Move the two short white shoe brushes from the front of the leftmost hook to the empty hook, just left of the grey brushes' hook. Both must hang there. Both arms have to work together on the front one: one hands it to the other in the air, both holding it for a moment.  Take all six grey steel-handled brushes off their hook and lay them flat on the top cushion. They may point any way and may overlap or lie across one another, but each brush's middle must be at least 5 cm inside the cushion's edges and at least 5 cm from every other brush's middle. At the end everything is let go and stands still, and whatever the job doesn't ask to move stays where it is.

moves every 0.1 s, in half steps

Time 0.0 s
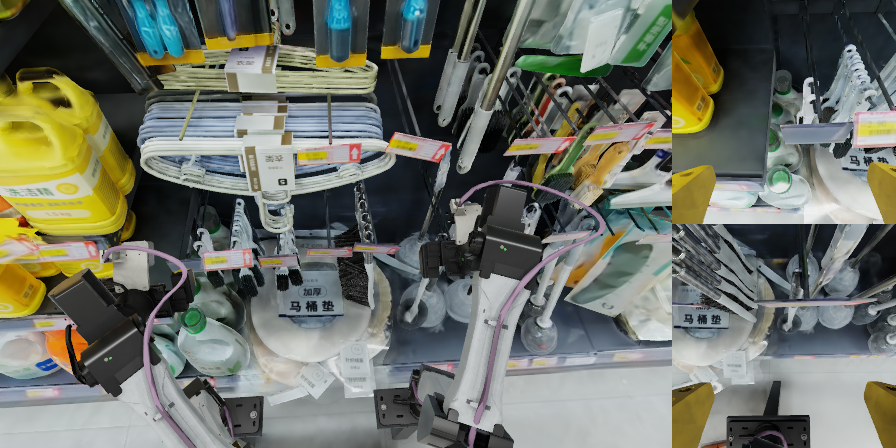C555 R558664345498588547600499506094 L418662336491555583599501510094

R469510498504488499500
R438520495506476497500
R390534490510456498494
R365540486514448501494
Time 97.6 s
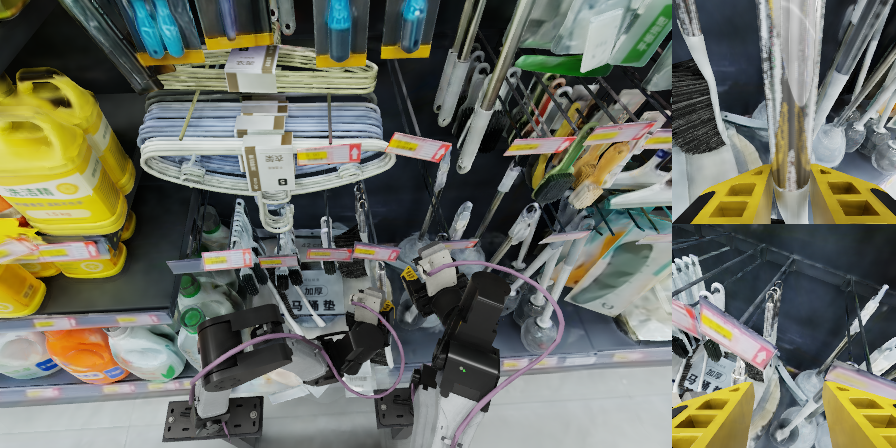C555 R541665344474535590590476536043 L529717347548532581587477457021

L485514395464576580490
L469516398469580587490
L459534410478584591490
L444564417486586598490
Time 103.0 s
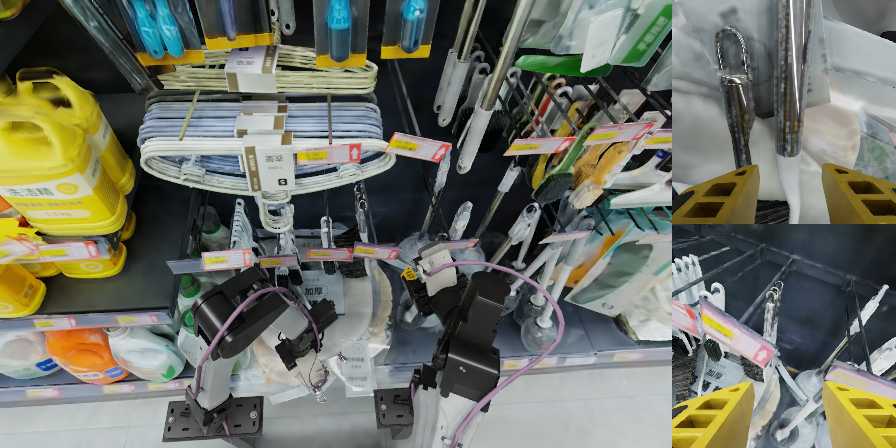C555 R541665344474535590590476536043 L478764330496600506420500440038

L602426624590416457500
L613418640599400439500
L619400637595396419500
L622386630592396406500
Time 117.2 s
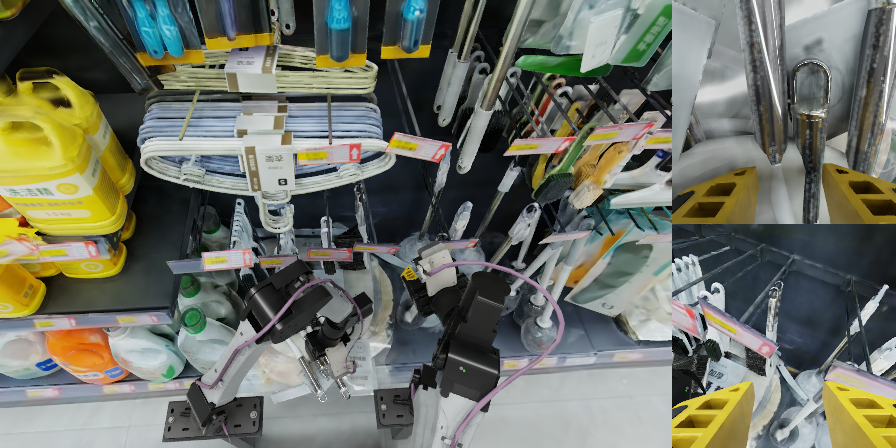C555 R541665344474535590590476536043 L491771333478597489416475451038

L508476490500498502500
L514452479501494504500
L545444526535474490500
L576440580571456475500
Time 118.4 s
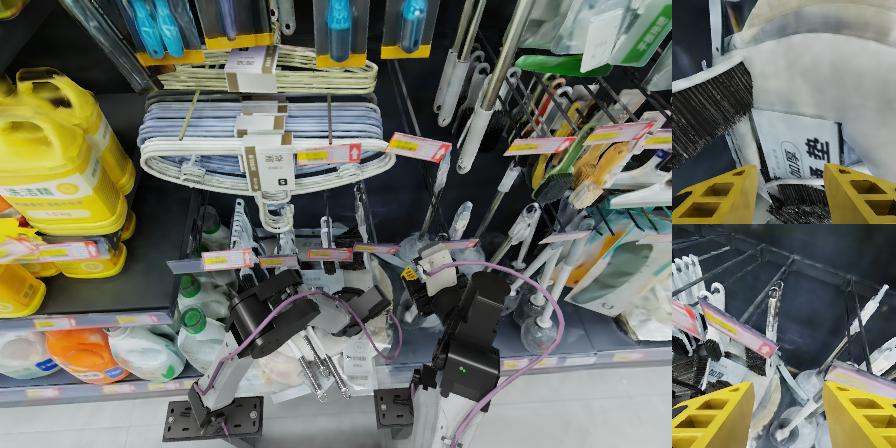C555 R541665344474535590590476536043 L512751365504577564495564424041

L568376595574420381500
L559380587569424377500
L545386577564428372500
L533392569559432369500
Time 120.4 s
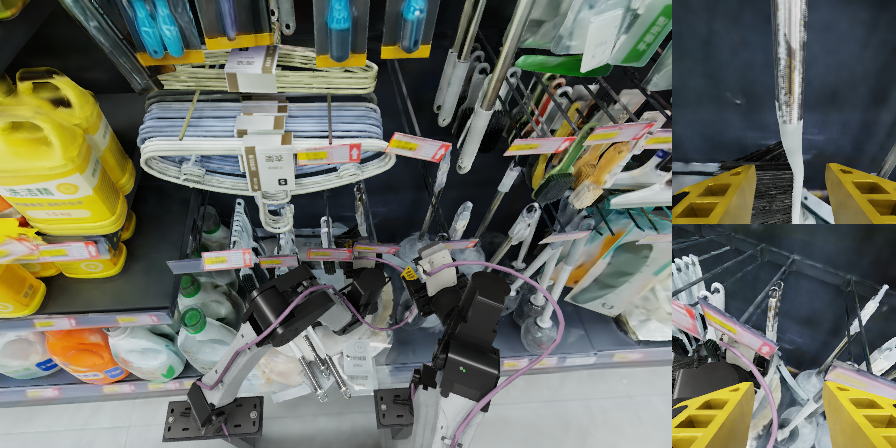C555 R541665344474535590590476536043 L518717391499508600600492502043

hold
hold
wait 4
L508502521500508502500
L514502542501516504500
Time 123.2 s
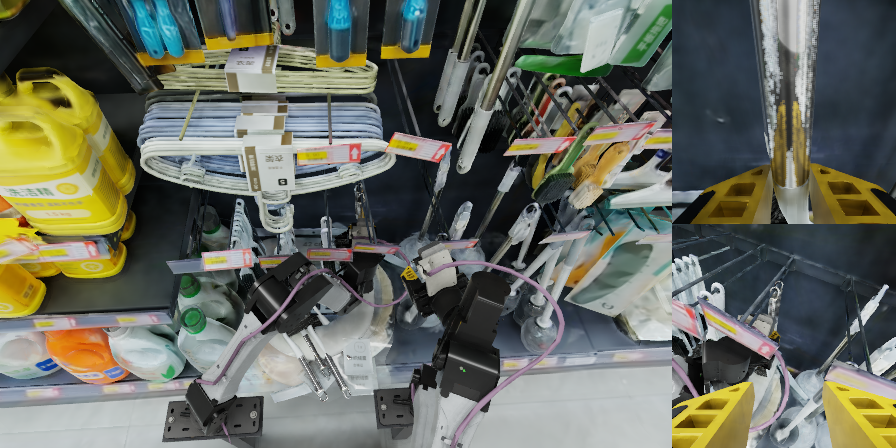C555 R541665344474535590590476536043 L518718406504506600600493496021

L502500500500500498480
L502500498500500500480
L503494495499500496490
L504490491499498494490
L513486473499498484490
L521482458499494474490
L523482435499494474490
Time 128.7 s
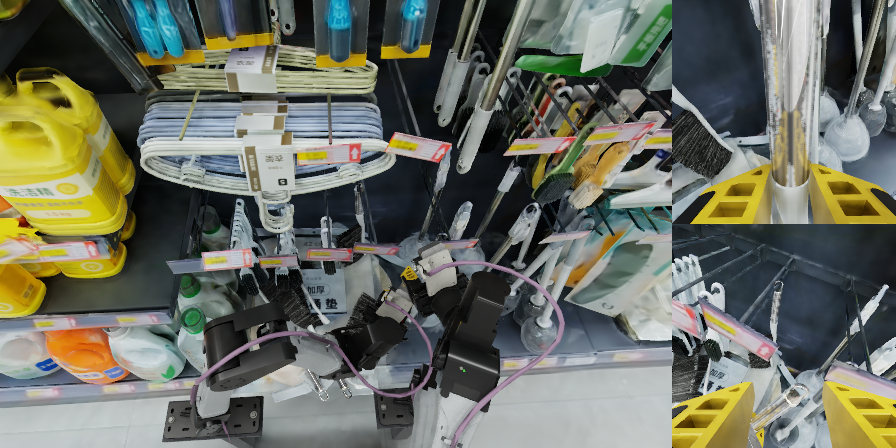C555 R541665344474535590590476536043 L540712350549531582582516445021

L534578453490576624490
L514606453480578622490
L491636451466578614490
L472652458459576607490
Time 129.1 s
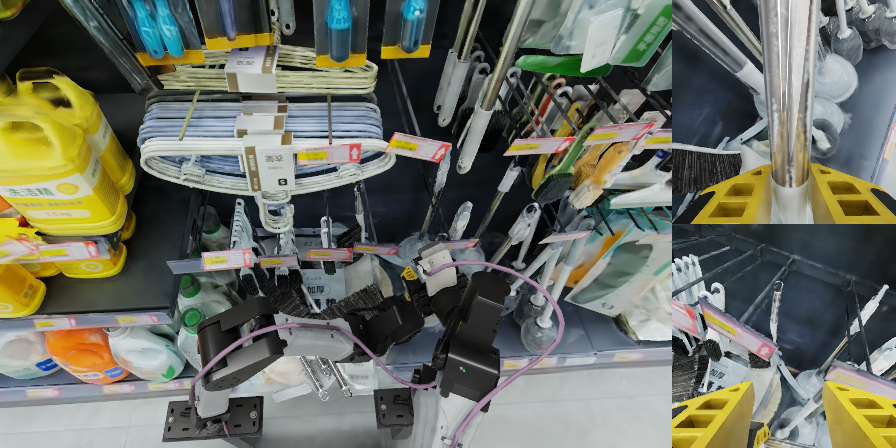C555 R541665344474535590590476536043 L545717346551559563544545422021

L450680462452574606490
L432700460449574609490
L412698463451578611490
L403682469455580608490
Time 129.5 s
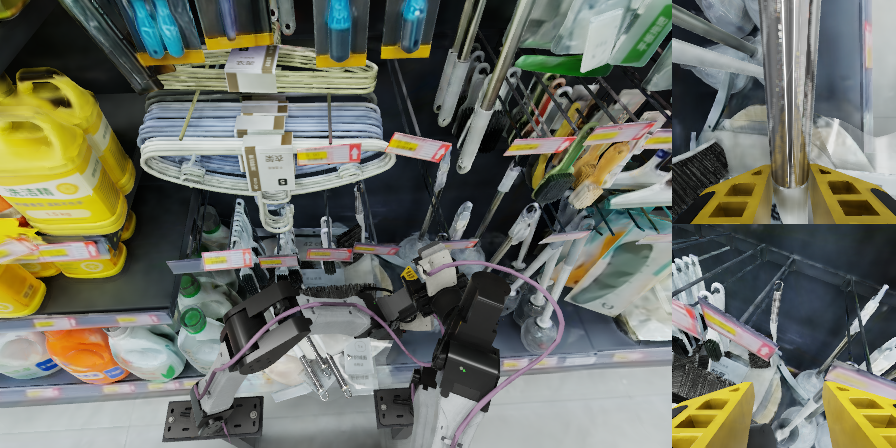C555 R541665344474535590590476536043 L539739348531587538498541409021

L396662474458586601490
L390648478457590597490
L382636477452594592490
L377624474447598589490
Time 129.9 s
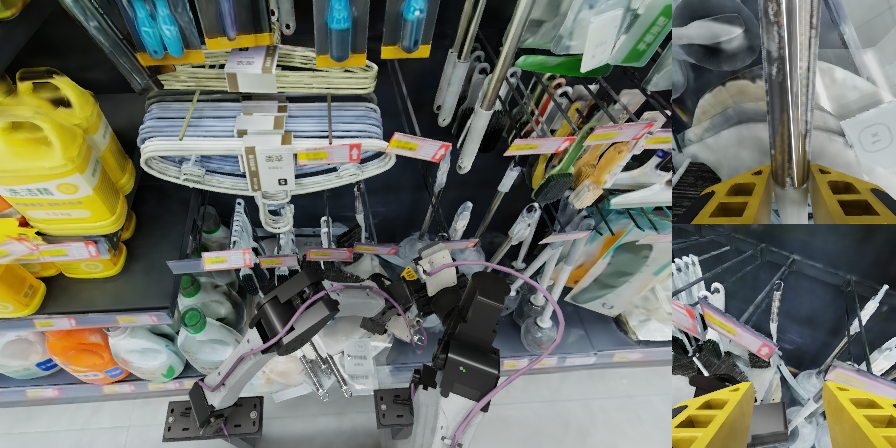C555 R541665344474535590590476536043 L529757352503598521450520416021

L375612470435596577490
L370602467423594569490
L387592470426572550490
L405582471433550535490
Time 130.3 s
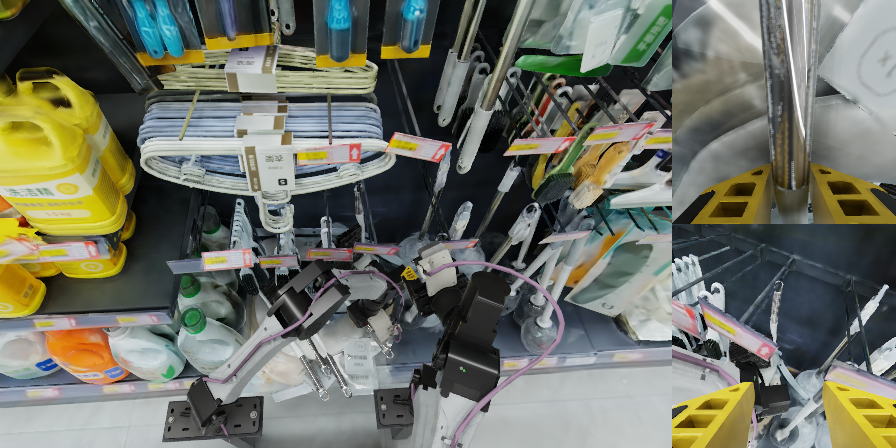C555 R541665344474535590590476536043 L518770358484599504421489440021

L430574464451524523490
L454572462467504518490
L463556454473498517490
L467544451474498515490
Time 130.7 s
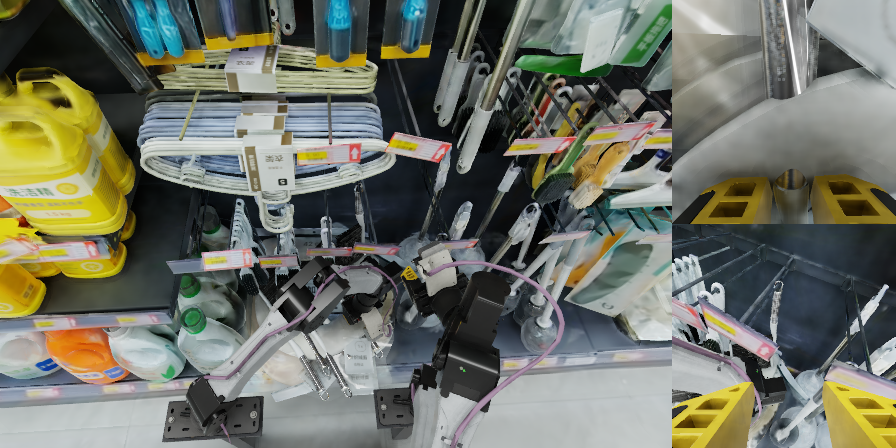C555 R541665344474535590590476536043 L514776361481598499418484445021

L468534447474498515490
L468530447474498515490
L468530447474498515490
L468530447474498515490
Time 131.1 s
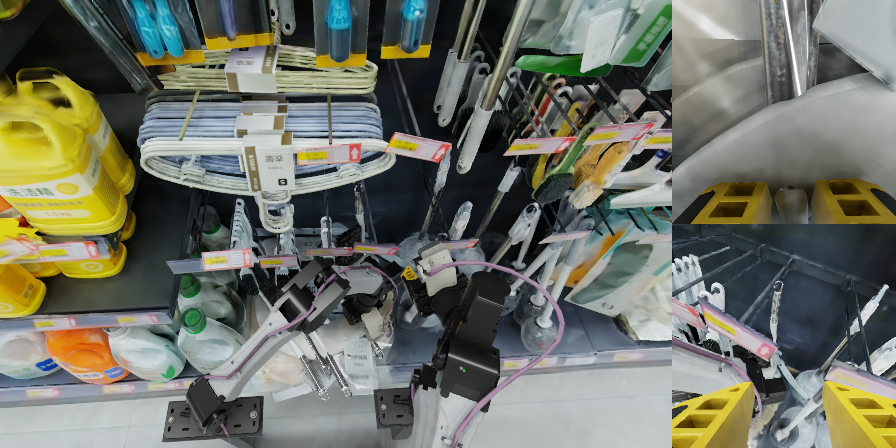C555 R541665344474535590590476536043 L515778360481598497418483445021

L466526447477498517490
L467516455481500516490
L470506467486500513490
L471506473488500512490
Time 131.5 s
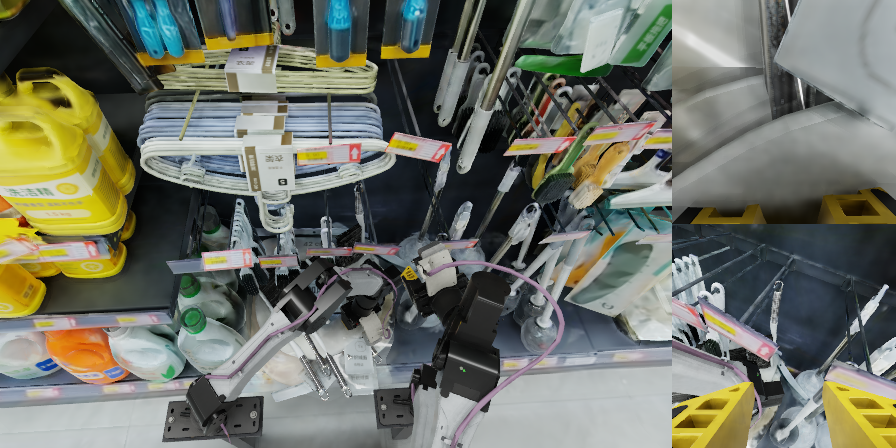C555 R541665344474535590590476536043 L513780357479597491419478446021

L476506478492500510490
L481506483494500509490
L484506489497500507490
L488504492
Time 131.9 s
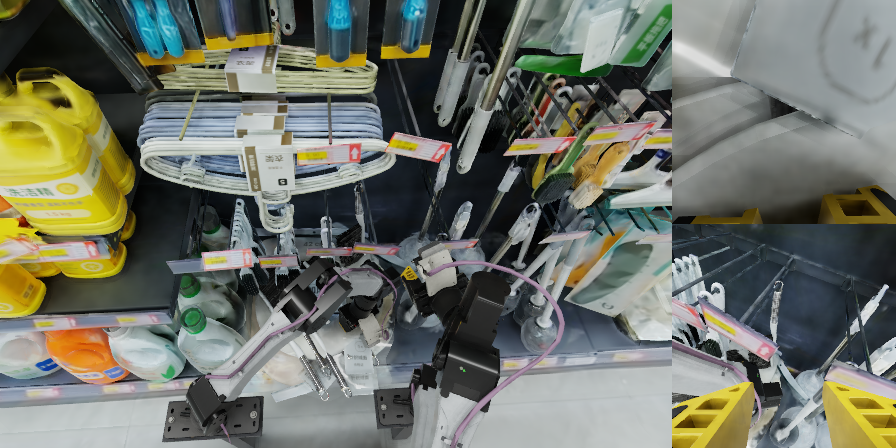C555 R541665344474535590590476536043 L511780355477597488420474446021

L491504496
L493504497
L493504497
L494502499
L496502499
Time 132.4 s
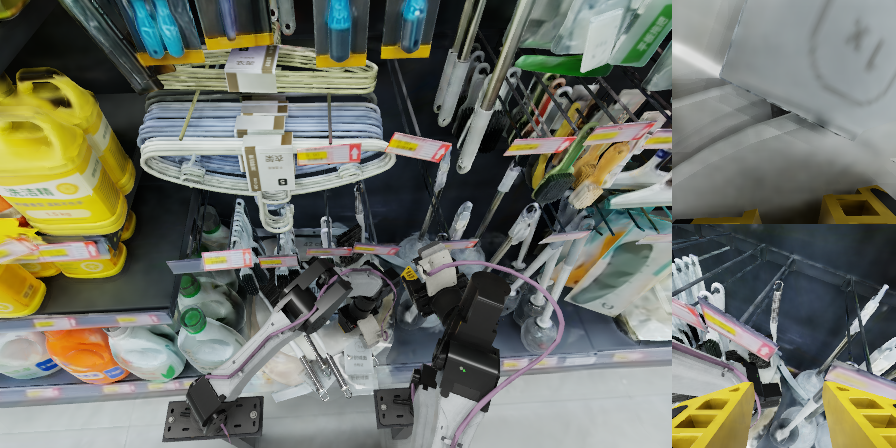C555 R541665344474535590590476536043 L511780355476596488420473446021

L496502499
hold
L498502498500500500519
L498500498498500500519
L500500500500500500517
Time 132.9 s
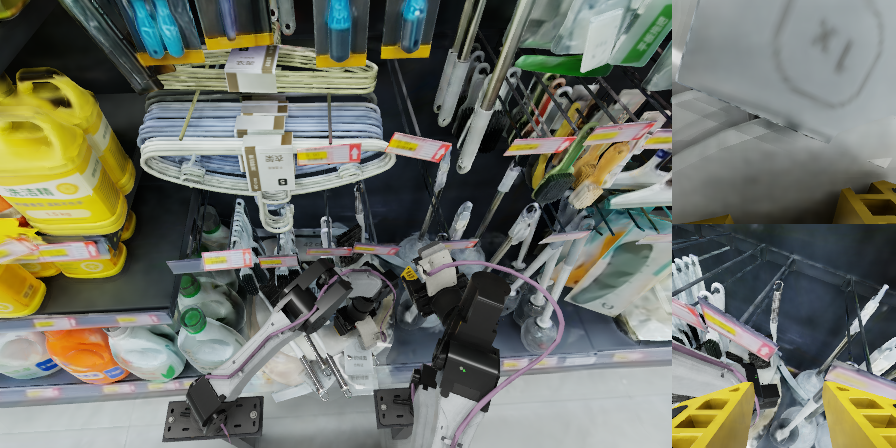C555 R541665344474535590590476536043 L509780354473595487421470447038

L512500510
L512500510
L512500510
L520476500504498497500
L529452491506496501500
L551444535550474495500
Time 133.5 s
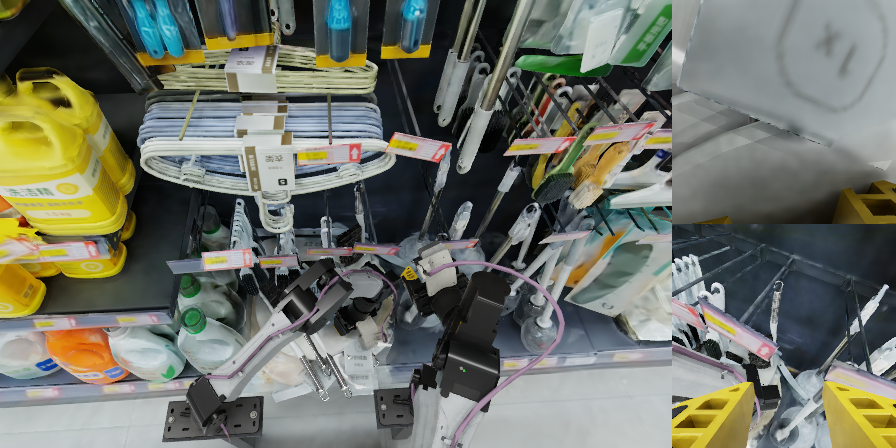C555 R541665344474535590590476536043 L509779353471595489423470444038

L574436580593456485500
L585424610611434463500
L597410639621418441500
L591390650616408422500
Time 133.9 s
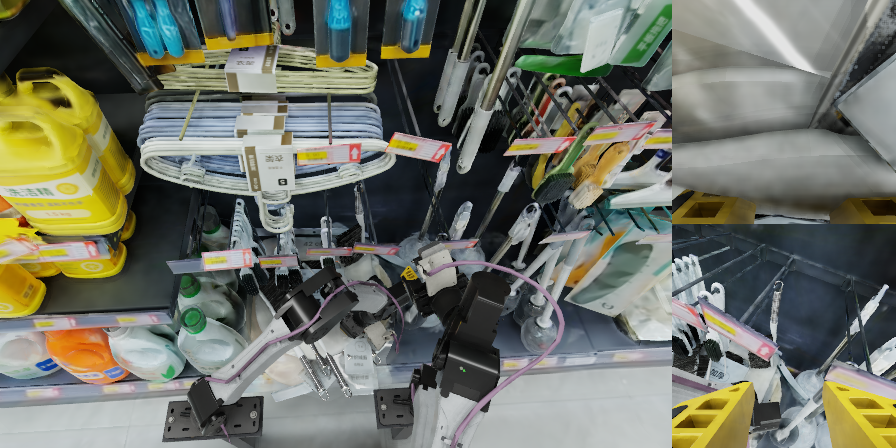C555 R541665344474535590590476536043 L513777359473594522439501421038

L584374655614404410500
L574358649608408401500
L565346645605410395500
L560336635601414388505
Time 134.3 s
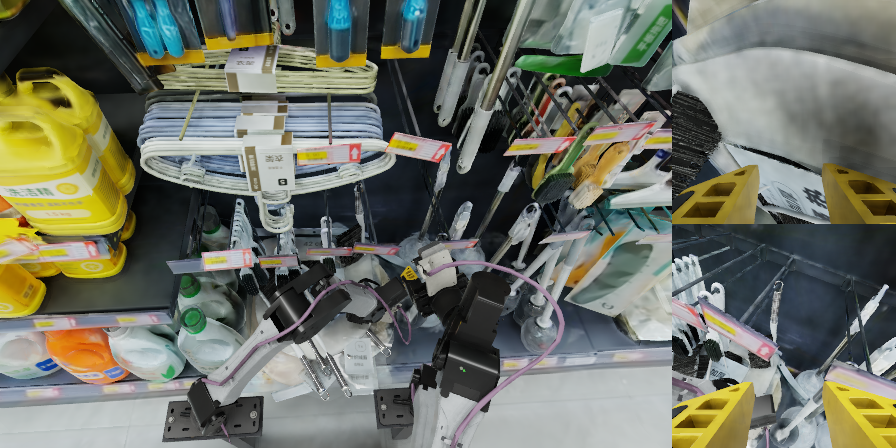C555 R541665344474535590590476536043 L516768373485582555482552417039

L556324628600416380505
L556316614597422374500
L554308606596428368500
L550300595592432359500
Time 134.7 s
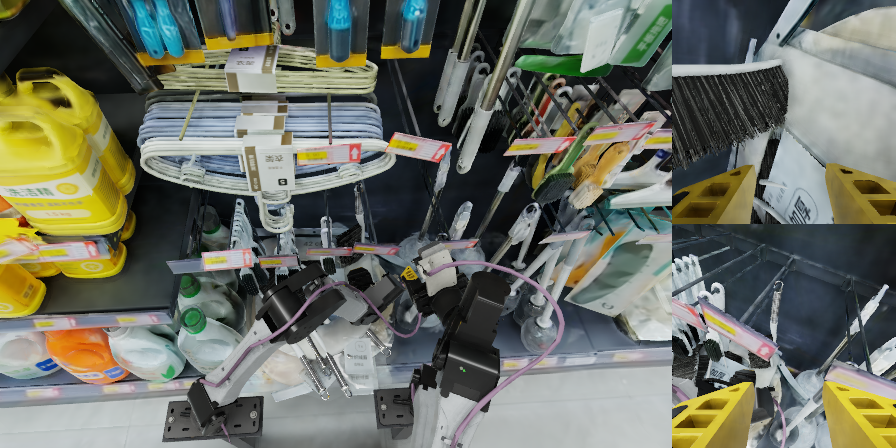C555 R541665344474535590590476536043 L518756384493561579536575445043

L544294585591436353500
L534294573584444350500
L522294563580450351500
L506284554580456339500
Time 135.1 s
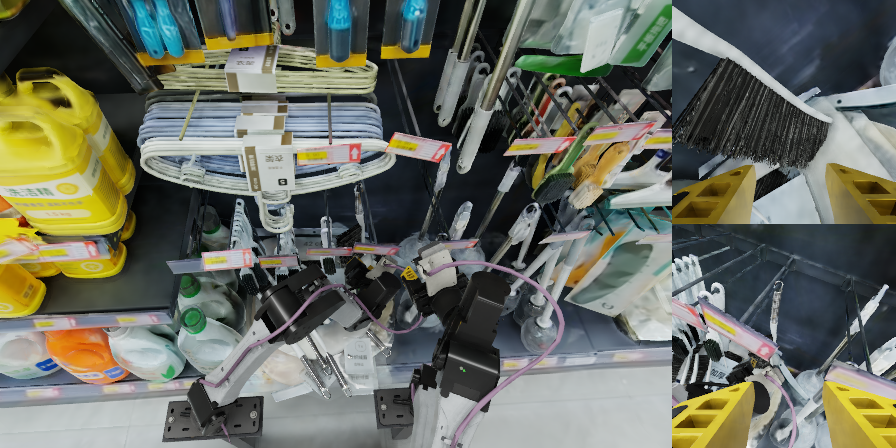C555 R541665344474535590590476536043 L520743390497536593583554482043

L495272550584458326500
L486308543568468361500
L482346534551478403500
L486384523533488439500
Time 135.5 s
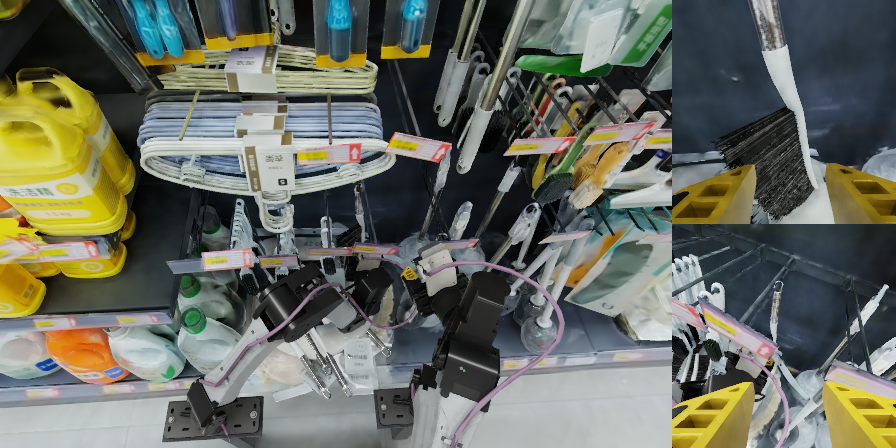C555 R541665344474535590590476536043 L517730394495516599599509504043

L493400518527494456500
L501402516524496465500
L505404515523498469500
L505406515521498472500
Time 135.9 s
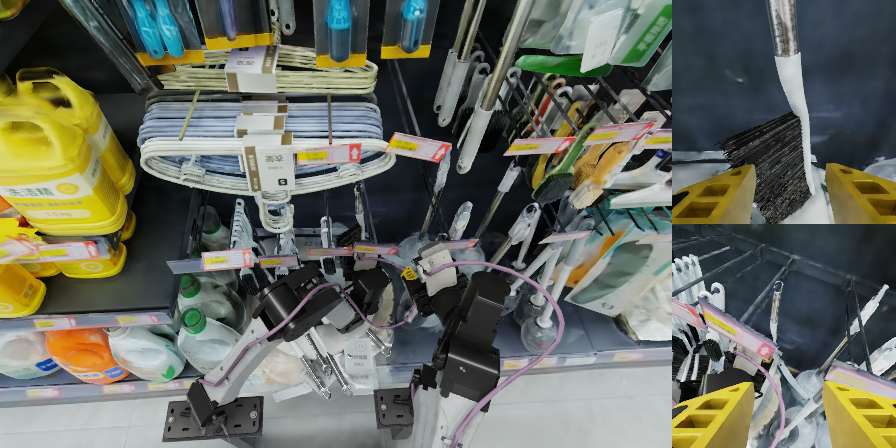C555 R541665344474535590590476536043 L517729395495514599600504505043

L505408515521498472500
L505416513520498474500
L504438509515498481500
L503466506508498488500
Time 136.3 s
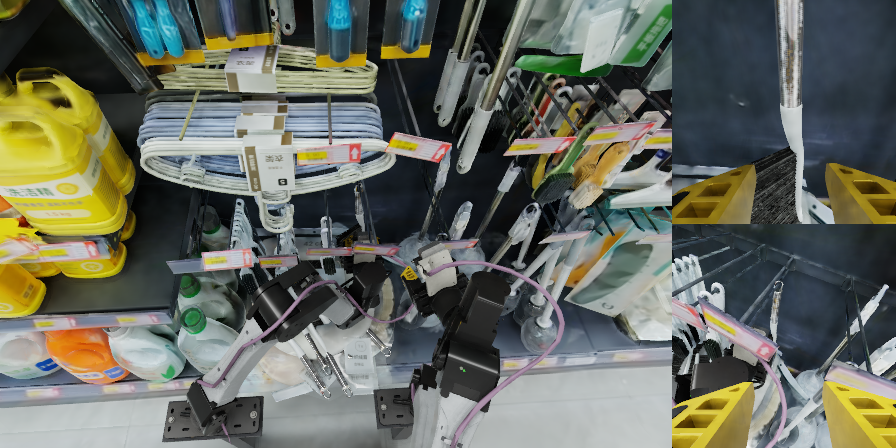C555 R541665344474535590590476536043 L517719396495507600600493506043

L505488503503500495500
L505496503
L505498503
hold
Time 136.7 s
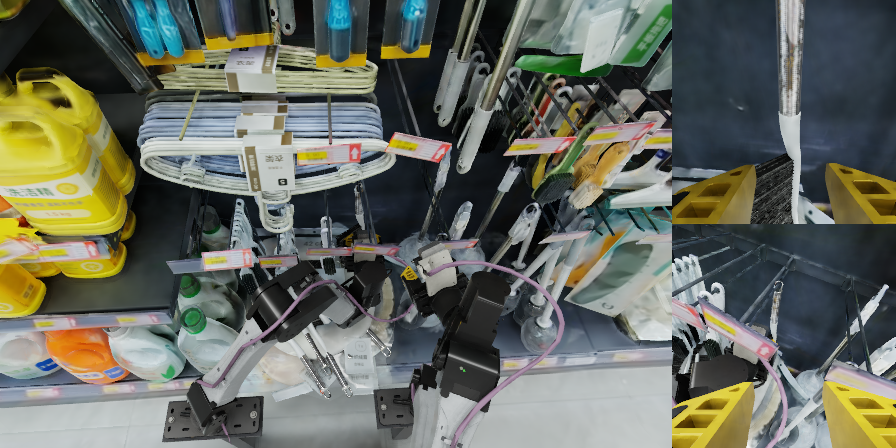C555 R541665344474535590590476536043 L517717396494505600599491506043

hold
L500504500
L500506500
L500506500
L500506500
L500504500
L500504500
L498508525503494504500
L497510551507486505500
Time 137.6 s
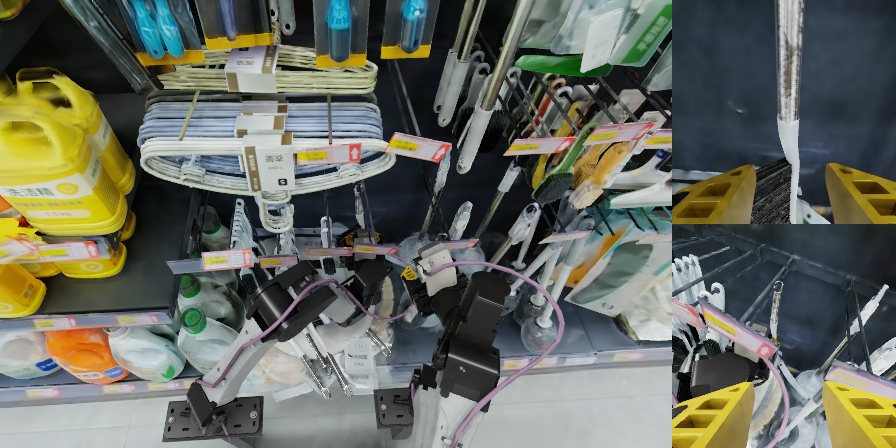C555 R541665344474535590590476536043 L518716399493504600599490507043

L496522578507482507500
L494546587505480513500
L491548571500486512500
L492538556499492506500
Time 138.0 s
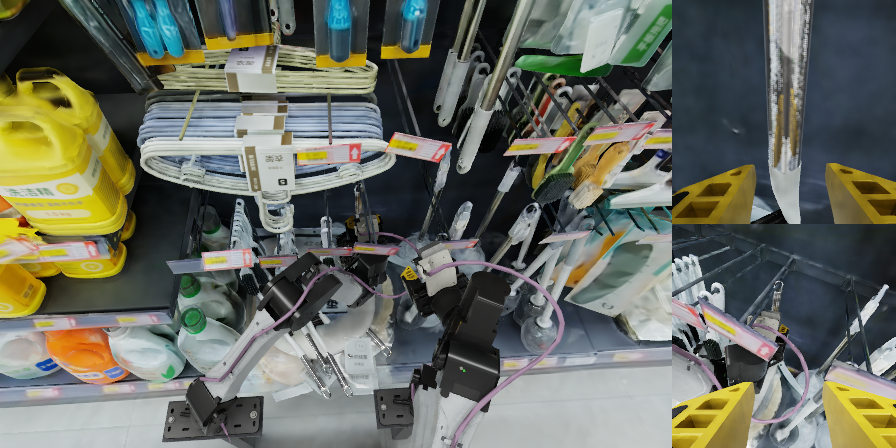C555 R541665344474535590590476536043 L517717413484498599598488516043

L495530527497498507500
L500528510495500507500
L504536499494502509500
L506538497494502509500
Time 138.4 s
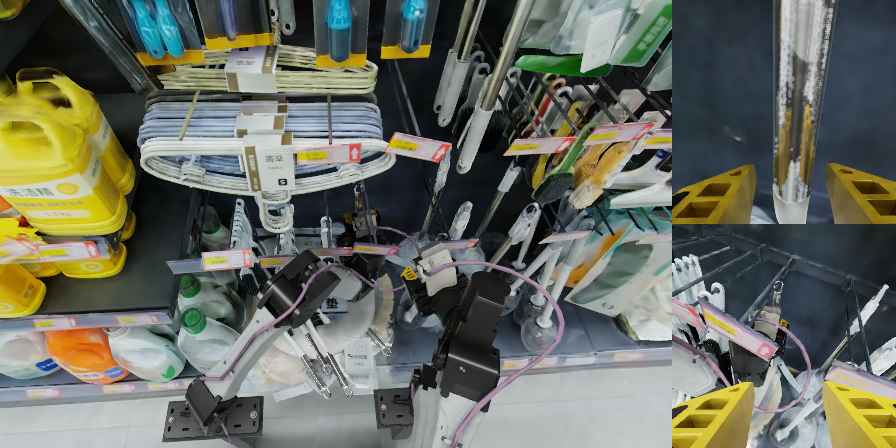C555 R541665344474535590590476536043 L516716415482497598598487518043

L506538497494502509500
L506538497494502509500
L506532497493502507500
L506520497497502505500
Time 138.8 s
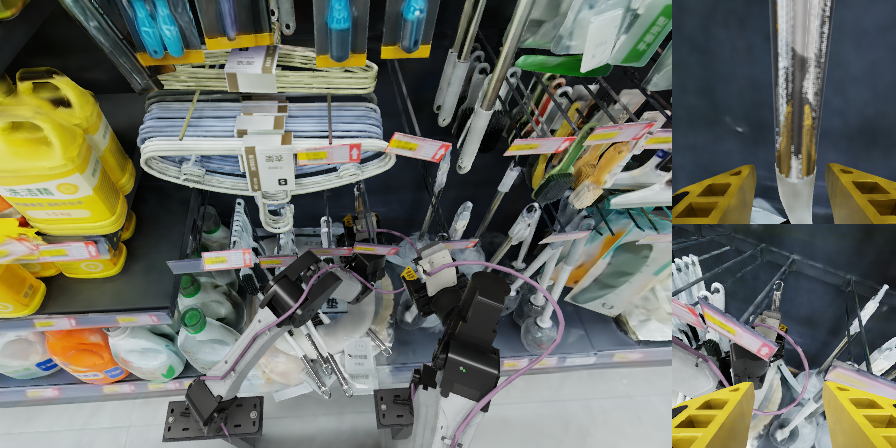C555 R541665344474535590590476536043 L516720415482499598598491518043

L506504499
L504500499
L504498499
hold
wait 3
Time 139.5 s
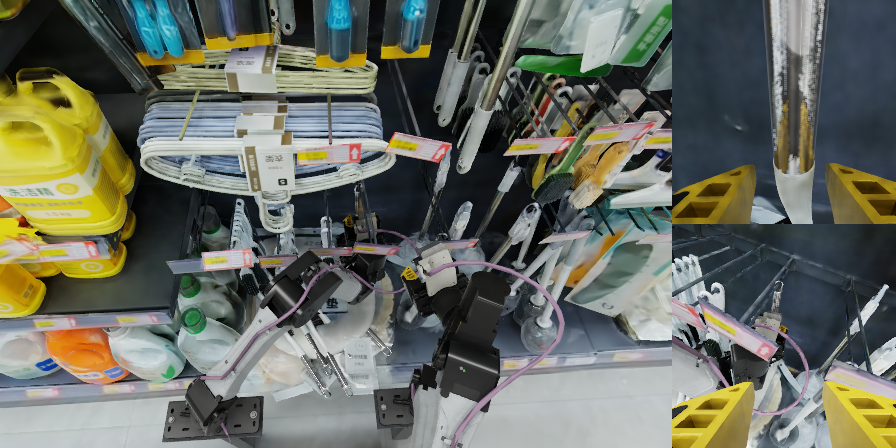C555 R541665344474535590590476536043 L516721415482499598598492518043

L500498500500500498460
L500498500500500498460
L500496500500500498477
L498498500500500500481
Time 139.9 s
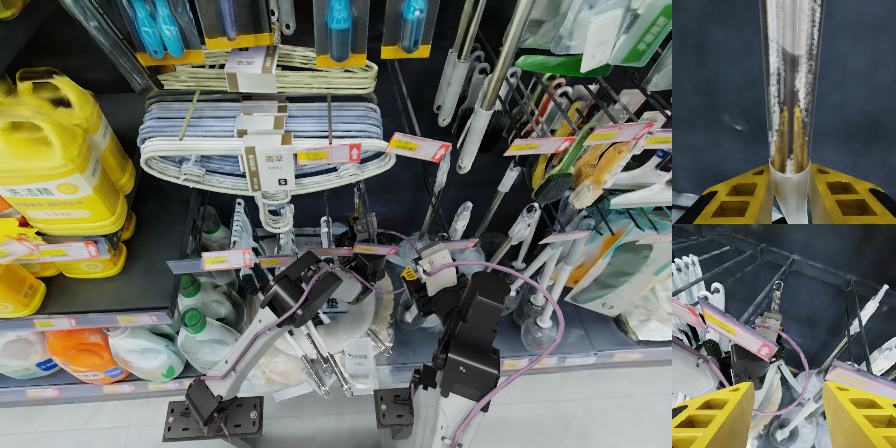C555 R541665344474535590590476536043 L516721415483500598598492517019

L498498500500500500481
L500498500500500500481
L503492495499500496490
L504488491501500494490
L514486479501500484490
L524484465501502473490
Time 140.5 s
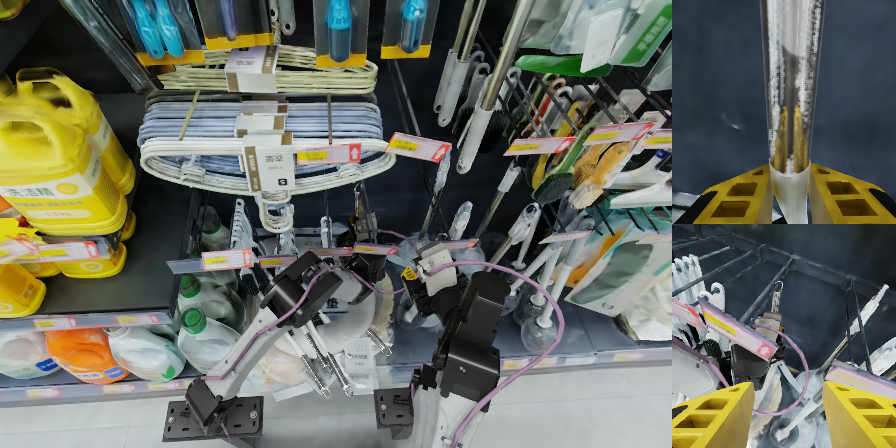C555 R541665344474535590590476536043 L517721415484500599598488516020

L533482447500504469490
L535480435500506469490
L528478422500510480490
L523476412499512486490
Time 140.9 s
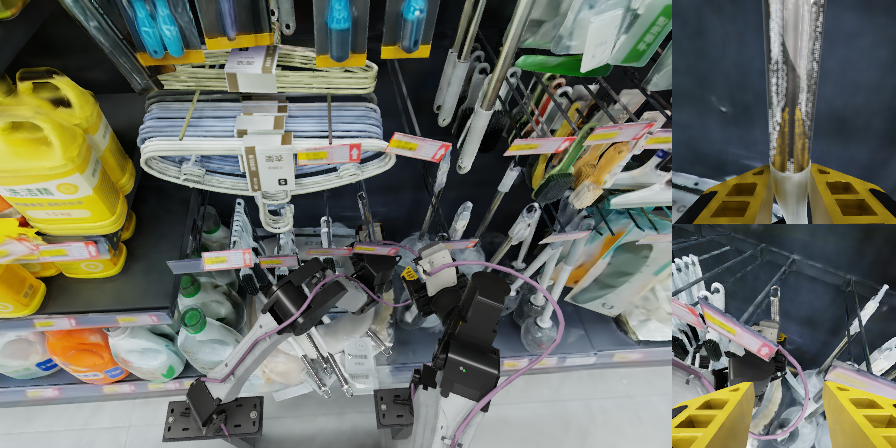C555 R541665344474535590590476536043 L522720405488501599597477512020

L515478406501514492490
L517476403501514492490
L517478403501514492490
L519478403501516492490
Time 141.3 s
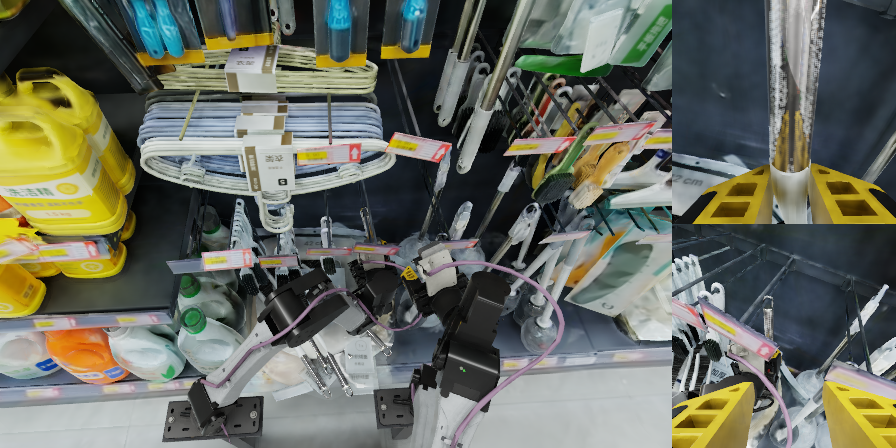C555 R541665344474535590590476536043 L525719391496503600597475505019

L517480407499516492490
L516482412497516494490
L517484426495514495490
L515486436495512495490
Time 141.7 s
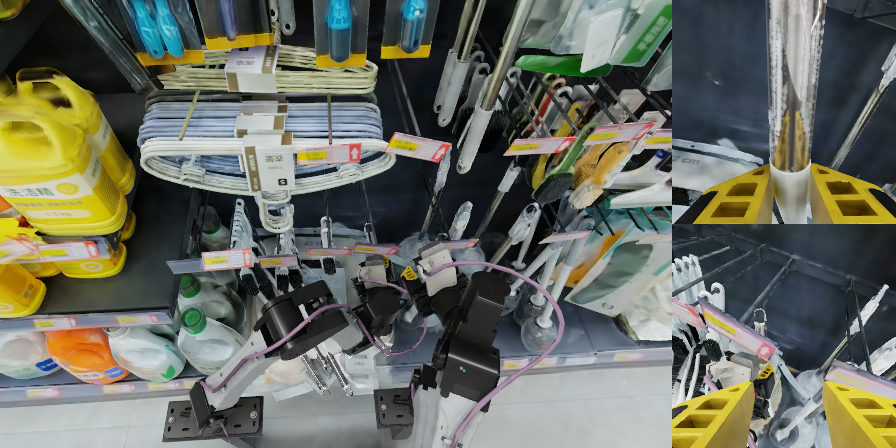C555 R541665344474535590590476536043 L528718379504504600596471498019

L513486447493512497490
L511486449493512497490
L509482450494510499490
L511478449493510497490
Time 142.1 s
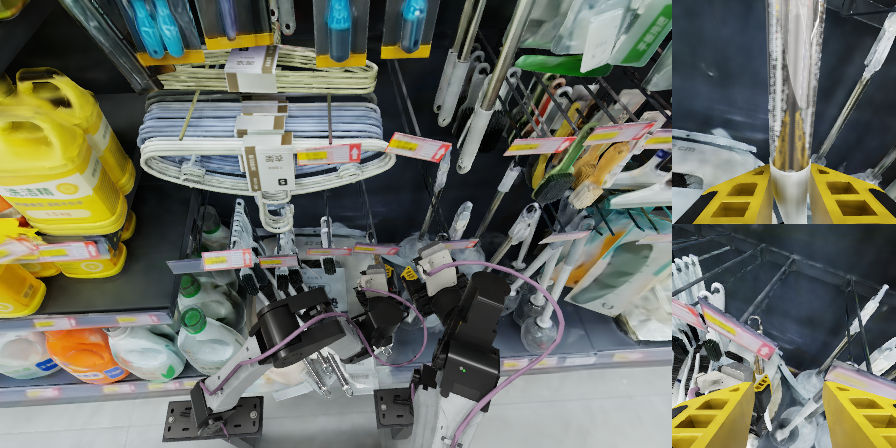C555 R541665344474535590590476536043 L529717372508507599595469494019

L511474449495510495490
L509474452495510495490
L509472450497512494490
L509470450497514496490
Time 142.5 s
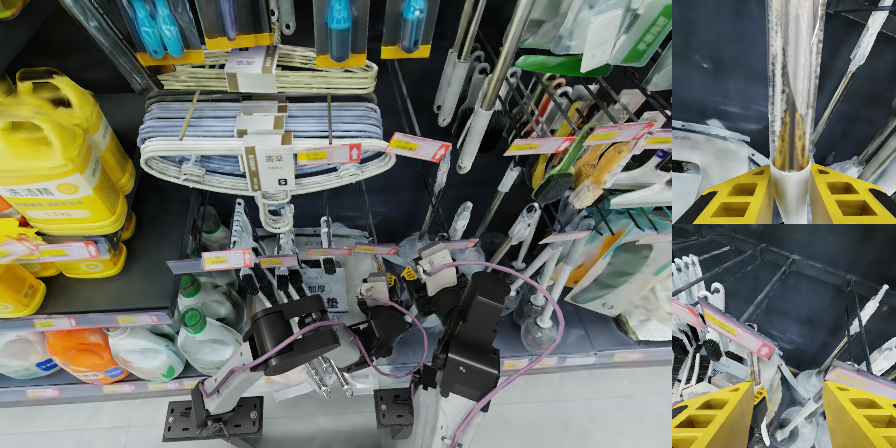C555 R541665344474535590590476536043 L530716365513509599594467491019

L505472462500510498490
L505476475500508498490
L503482485
L502482487
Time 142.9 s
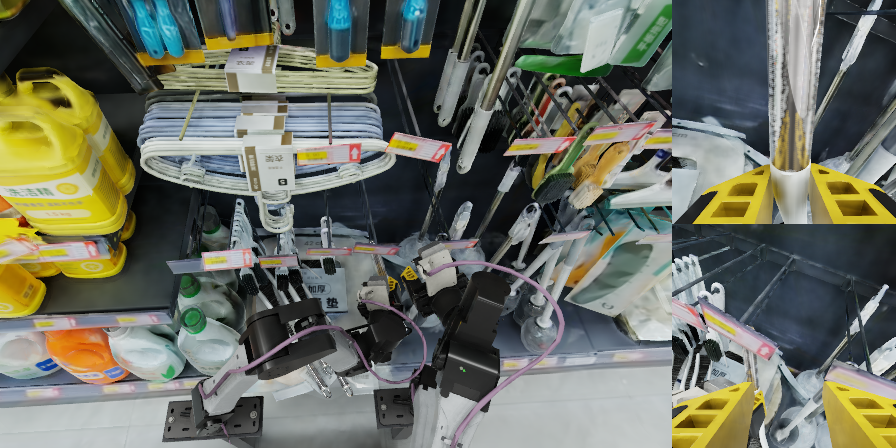C555 R541665344474535590590476536043 L531715363515509598593466489019

L502484487
L502482487
L504484491
L503486495
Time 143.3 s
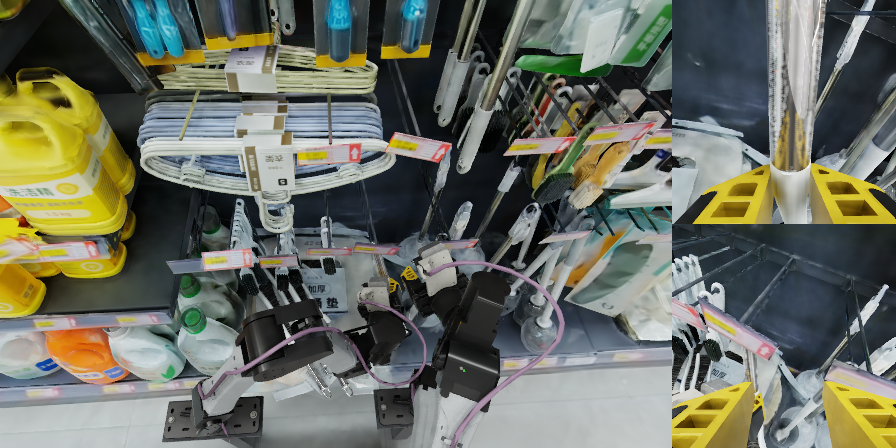C555 R541665344474535590590476536043 L532714361518510598593466486019

L500492500
L494494503
L493496505
L493496505
